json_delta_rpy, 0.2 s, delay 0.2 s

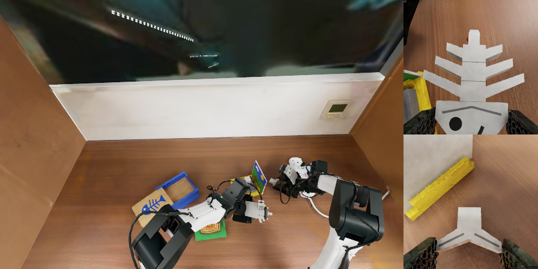R 420 -270 47, 44 62 -65, 82 -57 2, 47. L 273 -116 90, 15 -67 -73, -92 17 -35, 51. Camera -49 68 882, 69 2 -72, 0 -100 -3

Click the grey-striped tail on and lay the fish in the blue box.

{"right": {"position": {"x": -23.8, "y": 1.3, "z": 7.2}, "rotation": {"roll": -1.0, "pitch": -2.5, "yaw": 1.9}, "grip": 0.41}, "left": {"position": {"x": 12.7, "y": 7.1, "z": 1.7}, "rotation": {"roll": 1.3, "pitch": 0.8, "yaw": -2.1}, "grip": 0.46}}
